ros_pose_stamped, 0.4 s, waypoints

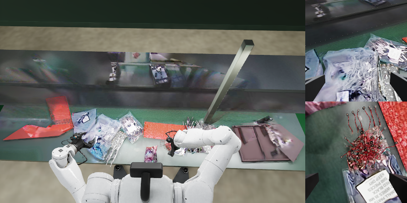R 354 -162 69, 9 18 -98, 91 -42 1, 89. L 360 418 241, 76 -29 -58, -37 -93 -2, 90. Camera -86 -34 1387, 54 3 -84, 4 -100 -1
right_pose: {position: {x: 0.3540, y: -0.1615, z: 0.0686}, orientation: {x: -0.839, y: -0.534, z: -0.086, w: 0.050}}
right_gripper: {position: 0.0891}
left_pose: {position: {x: 0.3600, y: 0.4183, z: 0.2413}, orientation: {x: 0.871, y: -0.171, z: 0.453, w: 0.078}}
left_gripper: {position: 0.0898}

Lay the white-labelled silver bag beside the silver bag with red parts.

right_pose: {position: {x: 0.3757, y: -0.2190, z: 0.0611}, orientation: {x: -0.762, y: -0.642, z: -0.065, w: 0.056}}
right_gripper: {position: 0.0898}
